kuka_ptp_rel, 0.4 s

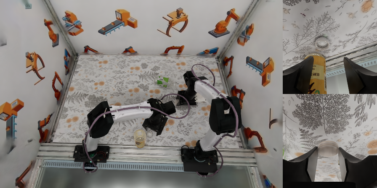R joints 11 100 67 -54 -3 100, 314 -210 54, 4 5 -100, -100 -1 -5, 39. L joints -67 114 89 -61 -1 -40, 119 -41 65, 1 -8 -100, -43 -90 7, 60. Camera -135 6 942, 49 2 -87, 3 -100 -1

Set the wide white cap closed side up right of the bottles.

R: PTP_REL {A1 0.01, A2 0.47, A3 -0.60, A4 0.60, A5 -0.20, A6 -0.62}
R: GRIP(34.9)
L: PTP_REL {A1 0.03, A2 0.25, A3 0.38, A4 -0.46, A5 0.05, A6 0.20}
L: GRIP(61.0)
